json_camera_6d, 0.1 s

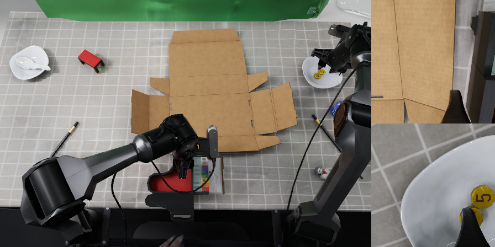R 463 -185 912, 8 14 99, 93 35 -12, 33. L -4 93 789, 3 33 94, -1 94 -33, 36. Camera 856, -2 -34 -94
{"right": {"position": [0.463, -0.185, 0.912], "rotation": [0.362, -0.927, 0.098, 0.929, 0.350, -0.124], "gripper": 0.033}, "left": {"position": [-0.004, 0.093, 0.789], "rotation": [1.000, 0.002, -0.031, -0.012, 0.944, -0.331], "gripper": 0.036}}

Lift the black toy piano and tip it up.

{"right": {"position": [0.463, -0.190, 0.895], "rotation": [0.361, -0.928, 0.088, 0.929, 0.350, -0.122], "gripper": 0.033}, "left": {"position": [-0.006, 0.096, 0.793], "rotation": [1.000, 0.005, -0.024, -0.013, 0.942, -0.336], "gripper": 0.036}}
